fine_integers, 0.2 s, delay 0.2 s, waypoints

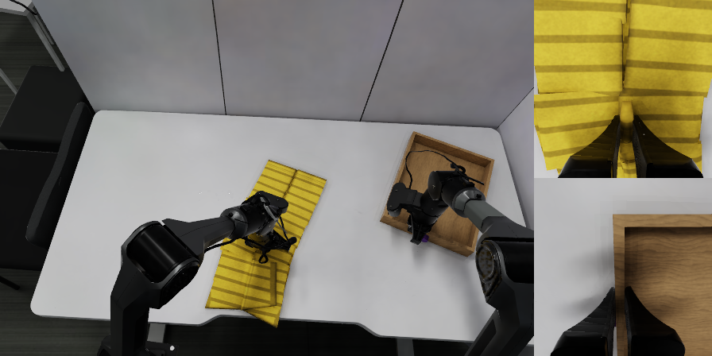R 359 -290 35, 0 0 -100, 93 -36 0, 8. L 292 84 22, 9 -1 -100, -31 -95 -2, 12. Camera -50 50 960, 49 3 -87, 7 -100 0
35946,-28951,3474,25905,17763,-56,793,29236,8375,2202,-30938,4954,-1380,1160

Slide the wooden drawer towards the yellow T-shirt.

35392,-27233,3377,27693,15187,-204,0,30430,10518,2502,-30451,8089,-1410,0
